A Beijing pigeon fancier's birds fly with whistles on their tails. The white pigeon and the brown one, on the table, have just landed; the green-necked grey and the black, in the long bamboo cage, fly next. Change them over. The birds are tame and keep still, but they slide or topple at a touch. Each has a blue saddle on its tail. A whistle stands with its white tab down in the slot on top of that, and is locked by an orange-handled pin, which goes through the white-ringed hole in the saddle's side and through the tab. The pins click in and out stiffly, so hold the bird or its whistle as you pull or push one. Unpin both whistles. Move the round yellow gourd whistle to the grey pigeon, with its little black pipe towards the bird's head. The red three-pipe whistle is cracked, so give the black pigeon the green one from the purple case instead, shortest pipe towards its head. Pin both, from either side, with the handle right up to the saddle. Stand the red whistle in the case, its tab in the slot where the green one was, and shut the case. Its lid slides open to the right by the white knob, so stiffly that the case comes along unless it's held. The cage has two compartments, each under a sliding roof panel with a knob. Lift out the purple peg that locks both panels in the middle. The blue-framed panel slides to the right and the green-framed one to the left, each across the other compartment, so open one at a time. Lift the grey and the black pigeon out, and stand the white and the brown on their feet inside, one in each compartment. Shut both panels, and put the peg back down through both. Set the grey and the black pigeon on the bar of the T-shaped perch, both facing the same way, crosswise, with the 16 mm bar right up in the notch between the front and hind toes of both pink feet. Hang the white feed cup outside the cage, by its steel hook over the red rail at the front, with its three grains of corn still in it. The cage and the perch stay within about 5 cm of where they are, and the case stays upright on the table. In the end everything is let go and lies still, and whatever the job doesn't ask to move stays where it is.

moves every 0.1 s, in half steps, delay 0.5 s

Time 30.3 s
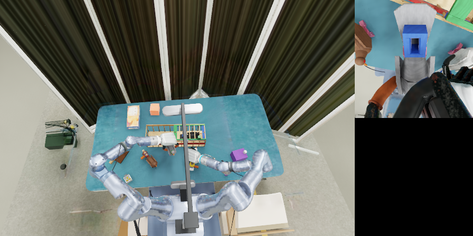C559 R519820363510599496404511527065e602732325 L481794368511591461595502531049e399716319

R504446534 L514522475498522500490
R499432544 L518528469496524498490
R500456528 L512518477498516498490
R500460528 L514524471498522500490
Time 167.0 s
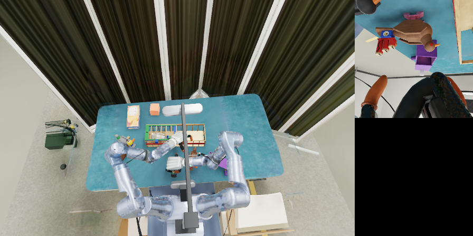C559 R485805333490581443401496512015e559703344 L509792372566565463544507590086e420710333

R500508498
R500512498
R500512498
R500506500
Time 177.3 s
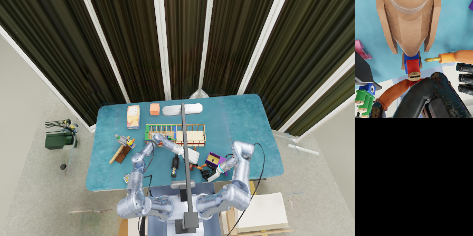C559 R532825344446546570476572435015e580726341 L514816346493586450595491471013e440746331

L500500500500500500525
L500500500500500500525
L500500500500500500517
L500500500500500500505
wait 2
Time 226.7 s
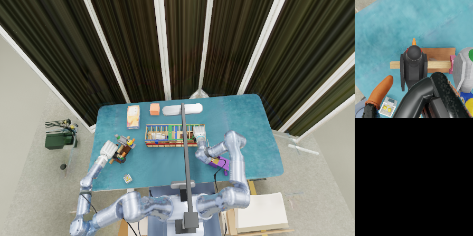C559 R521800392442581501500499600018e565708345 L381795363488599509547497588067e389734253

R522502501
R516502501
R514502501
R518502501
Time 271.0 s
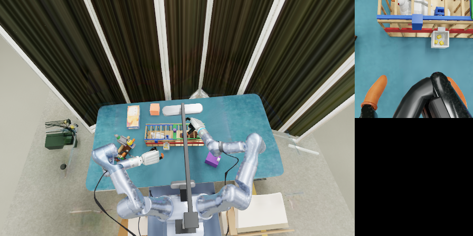C559 R505775397406535500500501600086e587705337 L453794359499592539600500502087e414703329

R508496495
R504500498
hold
hold
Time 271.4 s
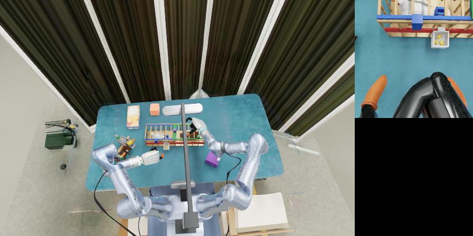C559 R507773396406535500501501600086e588703336 L453794359499592539600500502087e414703329

hold
hold
hold
hold
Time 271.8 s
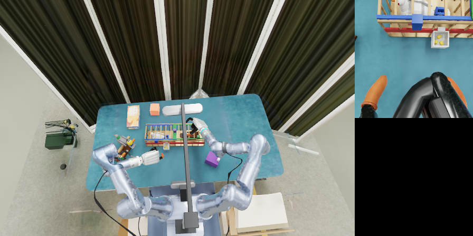C559 R508772395406535500501501600086e589702335 L453794359499592539600500502087e414703329

hold
hold
hold
hold
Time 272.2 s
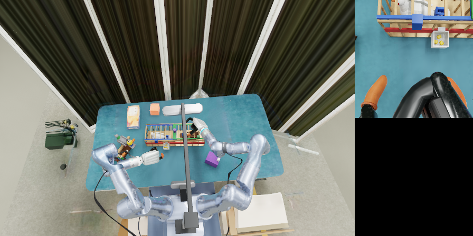C559 R508772395406535500501501600086e589702335 L453794359499592539600500502087e414703329

hold
hold
hold
hold
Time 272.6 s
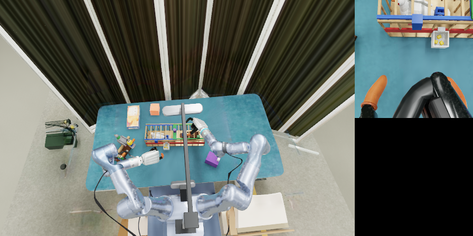C559 R508772395406534500501501600087e589702335 L453794359499592539600500502087e414703329

done
